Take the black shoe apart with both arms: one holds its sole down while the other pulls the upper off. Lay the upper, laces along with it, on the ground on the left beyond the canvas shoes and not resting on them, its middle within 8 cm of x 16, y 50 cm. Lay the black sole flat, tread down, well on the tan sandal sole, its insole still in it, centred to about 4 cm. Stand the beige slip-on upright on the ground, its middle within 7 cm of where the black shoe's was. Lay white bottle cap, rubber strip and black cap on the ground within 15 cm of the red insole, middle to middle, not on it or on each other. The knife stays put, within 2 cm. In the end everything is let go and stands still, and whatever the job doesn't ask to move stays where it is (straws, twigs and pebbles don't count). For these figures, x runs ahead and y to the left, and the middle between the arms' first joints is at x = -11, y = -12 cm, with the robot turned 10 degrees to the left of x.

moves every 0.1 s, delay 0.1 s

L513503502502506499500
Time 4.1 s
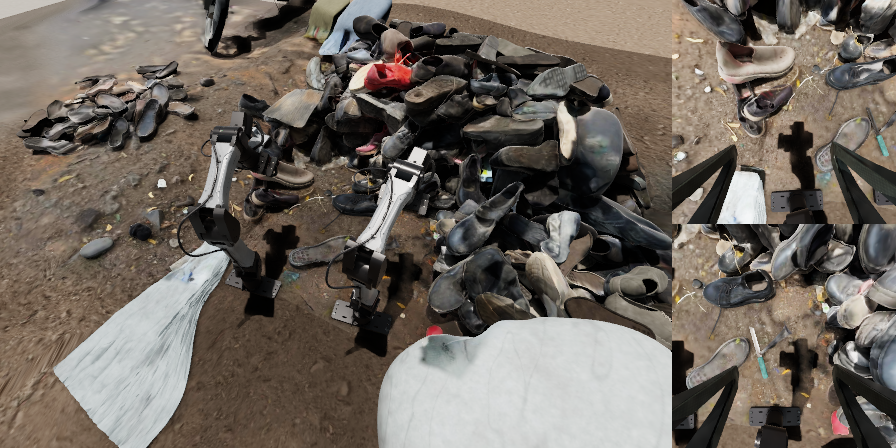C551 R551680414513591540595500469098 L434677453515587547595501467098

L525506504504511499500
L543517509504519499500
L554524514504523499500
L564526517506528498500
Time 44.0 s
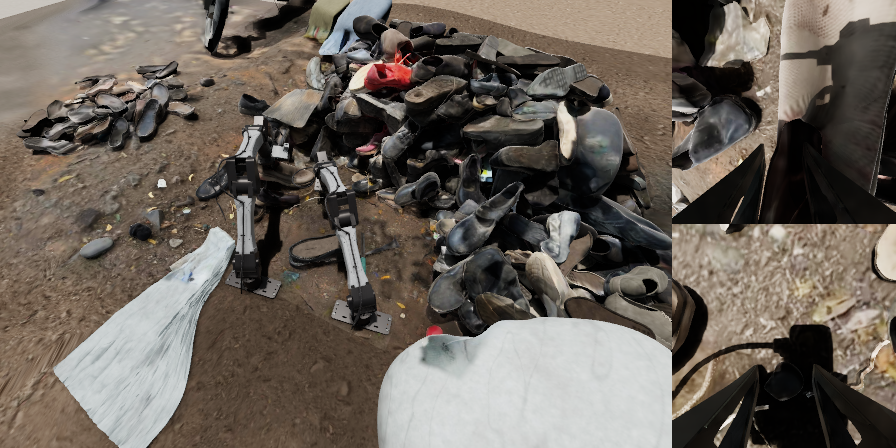C551 R489749502505590543598503482057 L423726523504591541502541409040

R500511489495500497500 L502508504
R501511489495500497500 L501504503500499500500
R501511489495500497500 L501500502500500500500
R501512489495499497500
R501512489495499497500 L503500502
R501511489495499497500 L504500502
R501512489495500497500 L504500502
R501512489495500497500 L503500502
R501512489495500497500 L503500502
R501511489495499497500 L503500502
R501511489495499497500 L502501501
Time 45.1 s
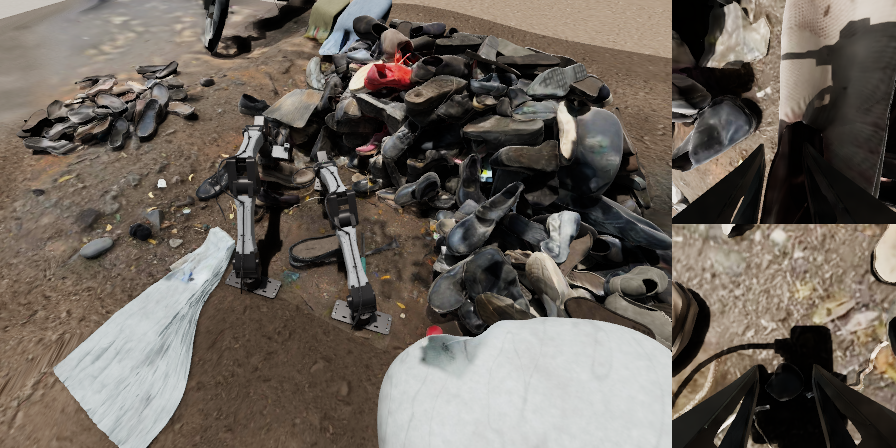C551 R489749502505590543598503482057 L423726524504591541502541409040

R502511490495500497500
R501510491495500497500 L501502500
R501509491495500497500 L501502500
R502509491495500497500 L501502500
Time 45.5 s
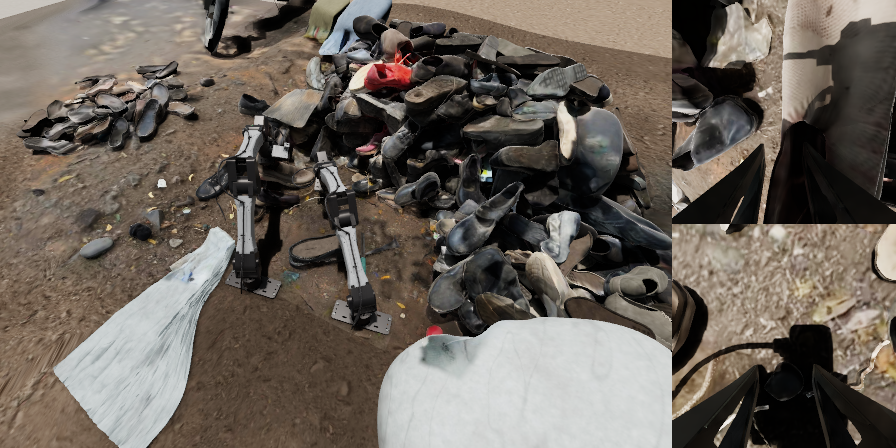C551 R489749502505591542598502482057 L423725524504591542502542409040

R502509492496500497500 L500502500
R502510492496500497500 L500502500
R502510492496500497500 L501502500
R502510492496500497500 L501502500
R502510492496500497500 L501502500
R502510492496500497500 L501502500
R503510493496500497500 L501502500
R503509493496500497500 L500502500
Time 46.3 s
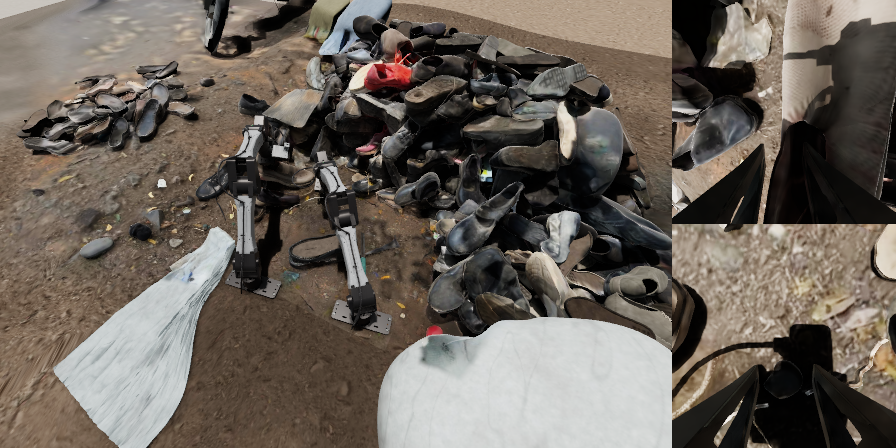C551 R489749501506591541598502482057 L423725524504591542502542409040

R502509494497500498500
R502508495498500498500 L501502500
R501508496 L501502500
R501506497 L501502500
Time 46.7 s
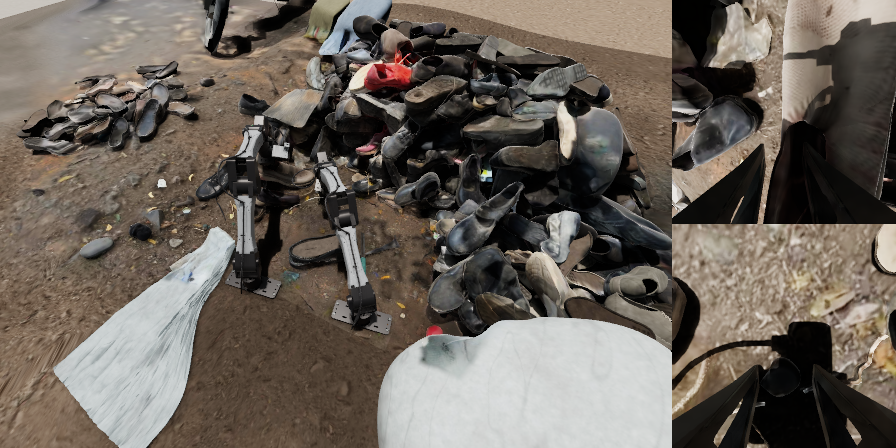C551 R490750500506591540598501482057 L423725524504591542502542409040

R501506497 L501502500
R501506497 L501502500
R501506497 L501502500
R501506497
R501506497
R501506497
R501506497
R501506497
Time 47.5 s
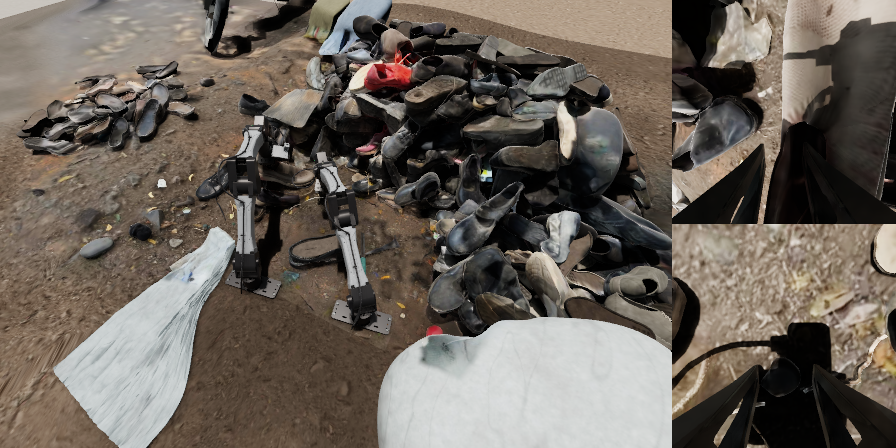C551 R490750500507591540598501482057 L423726524504591542502542409040

R501506497
R501506497
R501506497498500500460 L500501499500500500460
R501506497498500500460 L500500499500500500460
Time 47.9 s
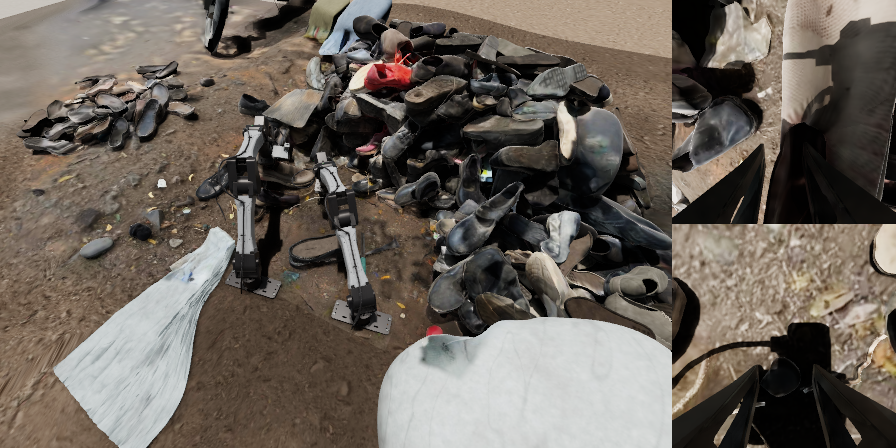C551 R490750500507591541598501482047 L423726524504591542502542409029

R503506497498500499463 L500502498500499499483
R502506497497500499463 L499509501500500499494
R502506497497500500463 L499508503501500499495
R502506497 L499508504
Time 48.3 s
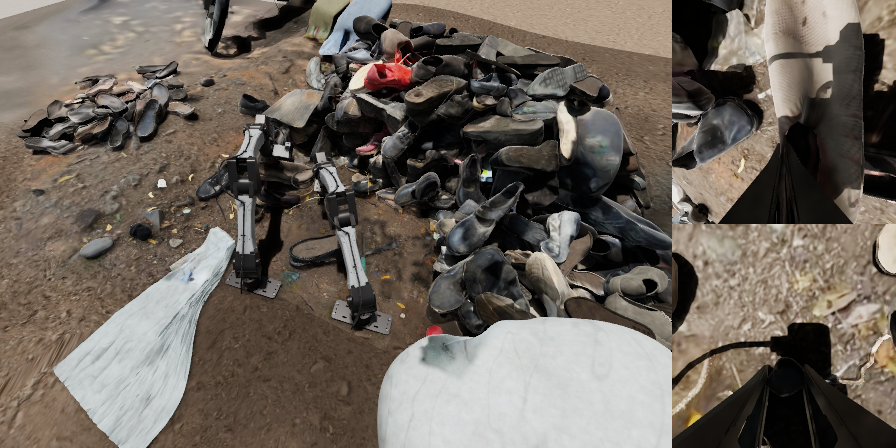C551 R489750500507591541598500482037 L424724523503591541502541409005

R502506497 L499508504
R502498494496500499490 L503483509506500497496
R502491491495500499490 L506458514512500496496
R506474490499502499490 L510448511512501494496
R511460492504504500490 L512442508511501492497
R517458483505506500490 L510437497510502491497
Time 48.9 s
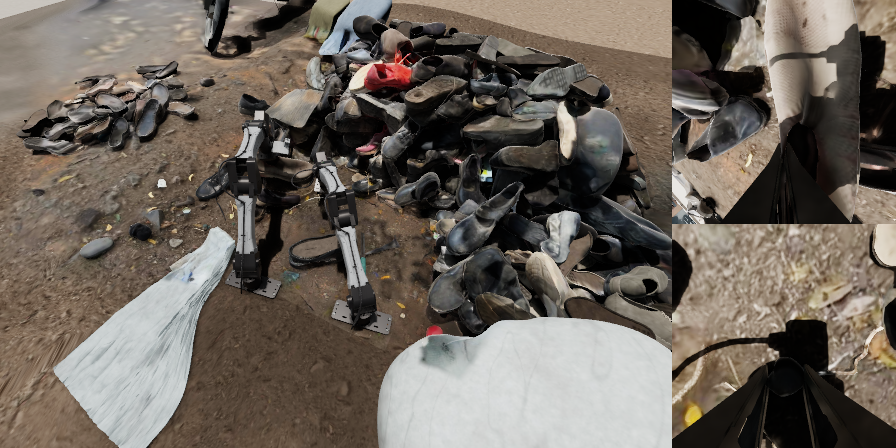C551 R490750498509593537598498482037 L424717524504589545502545411004

R520453477507507501490 L509436486507503489497
R521450476511508502490 L511447474503506486497
R521447480515508502490 L515447467502508483497
R525446476516510502490 L514451468503508483497
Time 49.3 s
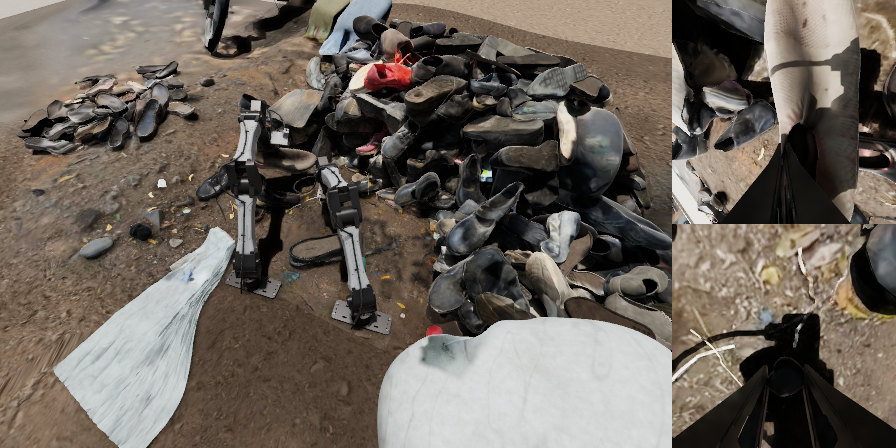C551 R495747482513595530597493478037 L428706522512588546502546411003

R527447471516511502490 L513445469506507484497
R528450468515511503490 L511444478509506488497
R527451469515511503490 L510446486511505490497
R522457479514509502490 L507459492510504493497
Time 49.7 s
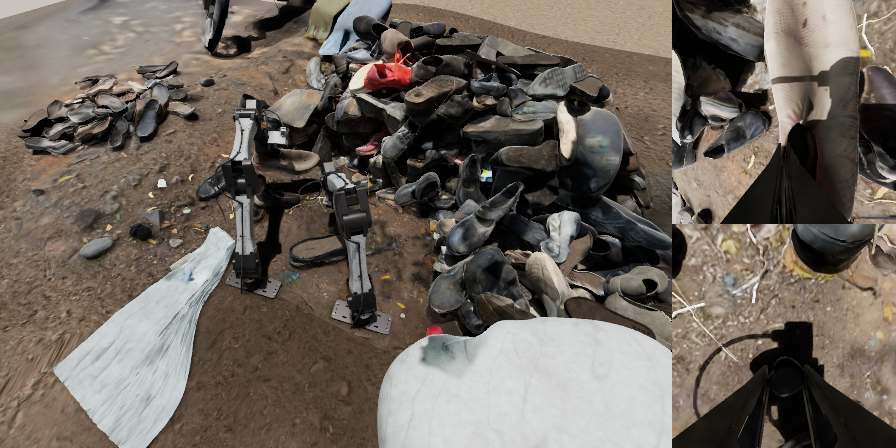C551 R503739466517593532595493471037 L430702515522588541503541409003

R518462487513508502490 L503468495508503495497
R511470500512506502490 L499482495504501499497
R508476507511505502490 L496497495500500502497
R505478511509504502490 L496496496
